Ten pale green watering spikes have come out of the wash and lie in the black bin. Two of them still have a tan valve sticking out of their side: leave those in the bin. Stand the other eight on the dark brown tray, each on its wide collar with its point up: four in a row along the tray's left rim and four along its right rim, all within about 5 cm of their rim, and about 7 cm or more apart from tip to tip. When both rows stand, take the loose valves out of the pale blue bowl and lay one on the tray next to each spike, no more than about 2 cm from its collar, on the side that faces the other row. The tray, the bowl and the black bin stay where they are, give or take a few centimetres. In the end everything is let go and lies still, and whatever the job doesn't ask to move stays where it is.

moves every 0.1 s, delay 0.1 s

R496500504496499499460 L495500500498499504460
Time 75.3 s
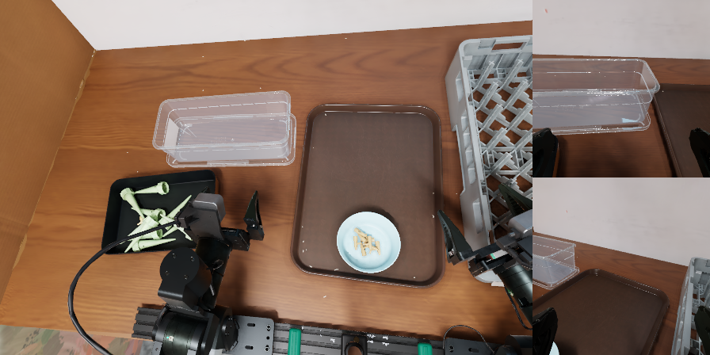C566 R554644294468505594594493533094 L458651305523517596597493478093

R492500508492498498460 L491499499495497508460
R485496516485497496467 L479496498489494518461
R482484522483496493485 L469488498486493526479
R479479528480495489493 L460483498481494532491
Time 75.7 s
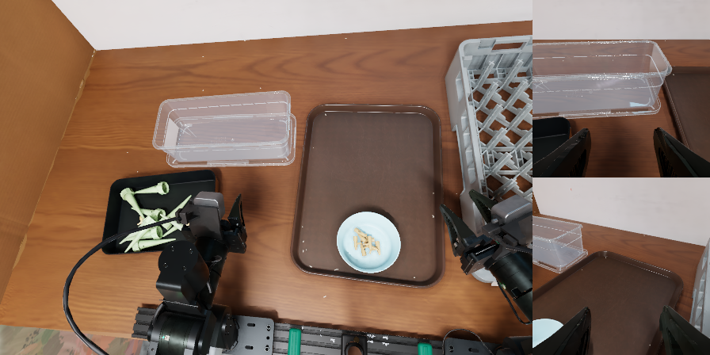C566 R548648297462525589592499540040 L452653304514534593599503485034

R478482531477495486500 L457483498477497535500
R476482533478493484500 L456483498473502535500
R476480535480491484500 L456484498470506533500
R475480535481489483500 L455484499467511528500
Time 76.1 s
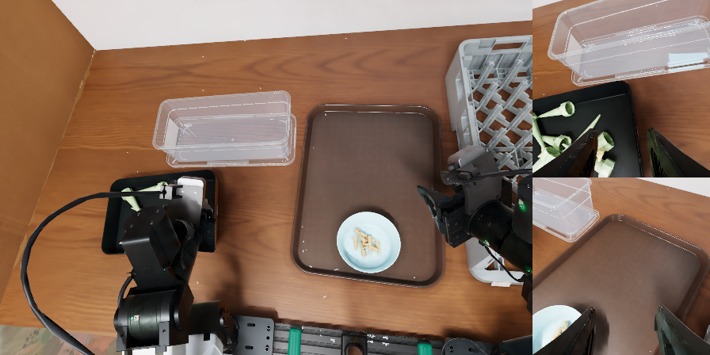C566 R540649305461561569588502548040 L436650301490566574595529486034

R474481535482487483500 L454484500465514524500
R476480532487487485500 L454485500464517517500
R478482530490488486500 L455486500463520512500
R484485522495490490500 L452488500466522505500
